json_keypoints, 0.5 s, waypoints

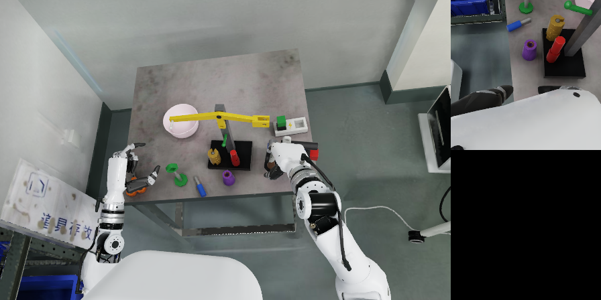R 465 -85 133, 3 69 -72, 100 -1 3, 29, tips -39 125 190, -45 172 208, -50 121 152, -70 125 143, -91 130 136. L 488 241 139, 70 -70 -16, 59 43 68, 67, tips 20 79 201, 21 178 214, 33 118 159, 55 122 155, 77 127 151. Camera 123 -129 908, 44 18 -88, 9 -98 -15
{"right": {"points": [461.7, -168.0, 219.3, 441.1, -84.7, 131.9, 489.8, -85.1, 133.6], "thumb": [-39.0, 124.6, 189.5], "index": [-44.8, 171.8, 207.6], "middle": [-50.0, 121.4, 151.9], "ring": [-70.3, 125.1, 143.3], "little": [-91.0, 130.4, 135.8]}, "left": {"points": [404.7, 324.5, 158.9, 513.9, 259.2, 168.6, 462.6, 222.1, 109.6], "thumb": [20.2, 79.1, 201.4], "index": [20.8, 178.4, 213.5], "middle": [33.0, 118.1, 159.2], "ring": [54.8, 121.7, 154.6], "little": [76.7, 126.8, 151.0]}}

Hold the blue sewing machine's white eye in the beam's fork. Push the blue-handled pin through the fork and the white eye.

{"right": {"points": [492.2, -224.8, 231.3, 464.4, -145.8, 141.1, 518.8, -144.2, 142.2], "thumb": [-38.9, 125.4, 189.3], "index": [-44.9, 171.0, 207.5]}, "left": {"points": [391.7, 310.0, 168.2, 496.7, 240.8, 162.3, 451.4, 219.0, 104.8], "thumb": [20.5, 82.5, 201.8], "index": [21.2, 174.8, 214.0]}}
